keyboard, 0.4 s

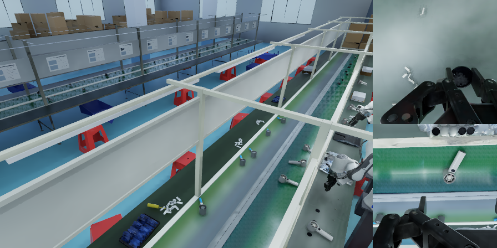R 1542 1057 1830, -36 89 27, -64 -2 -77, 88. L 1176 1383 1335, -1 100 0, -90 0 -44, 29. Camera 1449, 0 49 87, 100 0 0

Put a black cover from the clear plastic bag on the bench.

L> a36 f8 s36 i1 q2 j1 x10
